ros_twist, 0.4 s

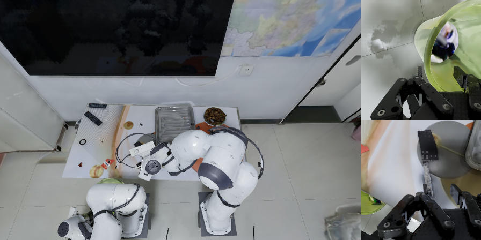R 255 163 652, 43 21 -88, 42 -91 -1, 47. L -14 530 333, 29 -11 -95, 93 -19 30, 60. Camera -164 -10 1797, 53 -3 -85, -2 -100 2

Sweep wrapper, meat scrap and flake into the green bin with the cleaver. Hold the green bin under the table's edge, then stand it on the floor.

right_twist: {linear: {x: -0.003, y: 0.021, z: -0.013}, angular: {x: -0.01, y: -0.04, z: 0.15}}
right_gripper: {position: 0.047}
left_twist: {linear: {x: 0.004, y: -0.009, z: -0.031}, angular: {x: 0.01, y: -0.03, z: 0.00}}
left_gripper: {position: 0.061}
